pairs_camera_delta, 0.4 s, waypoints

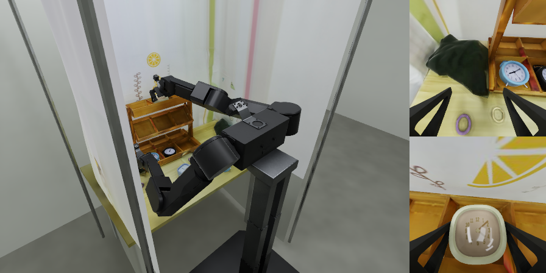R -274 -232 1500, -40 42 81, 75 -36 56, 95. L -387 152 1433, -50 16 85, 77 -35 52, 97. Base. Camera 1045, 0 -83 -56

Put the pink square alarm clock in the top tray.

R: position x=+1 y=+1 z=-6 rotation rx=-0.6 ry=+0.8 rz=+0.3 grip=+5 | L: position x=+0 y=+0 z=+0 rotation rx=-0.1 ry=+0.0 rz=+0.0 grip=+1 | base forward=+0 left=+0 turn_left=+0.0
